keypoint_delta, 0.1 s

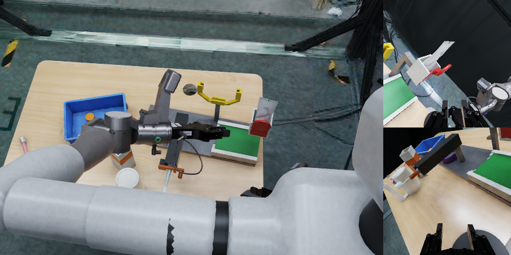R 160 1041 378, -76 41 51, 65 45 61, 41. L 77 859 475, 94 29 16, 32 -67 -67, 21. Camera 1115, 0 87 49, 100 0 0

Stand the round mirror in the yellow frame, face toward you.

R505507487506479525500486509 L500500500501497497498503503
